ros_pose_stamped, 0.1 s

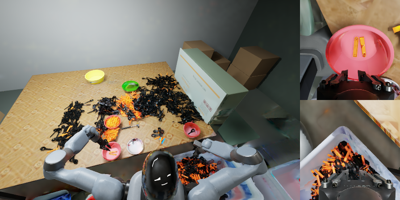R 398 -388 63, 10 11 -99, 90 -44 4, 24. L 361 412 126, -10 -47 -88, 100 -4 -9, 23. Camera -109 45 1310, 70 2 -71, 7 -100 3
right_pose: {position: {x: 0.3977, y: -0.3884, z: 0.0634}, orientation: {x: -0.845, y: -0.530, z: -0.071, w: 0.021}}
right_gripper: {position: 0.0235}
left_pose: {position: {x: 0.3607, y: 0.4120, z: 0.1262}, orientation: {x: 0.692, y: 0.677, z: -0.207, w: 0.140}}
left_gripper: {position: 0.0234}

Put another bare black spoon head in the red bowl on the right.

right_pose: {position: {x: 0.4127, y: -0.3703, z: 0.1111}, orientation: {x: -0.828, y: -0.556, z: -0.070, w: 0.014}}
right_gripper: {position: 0.0241}
left_pose: {position: {x: 0.3606, y: 0.4121, z: 0.1262}, orientation: {x: 0.692, y: 0.677, z: -0.207, w: 0.140}}
left_gripper: {position: 0.0245}
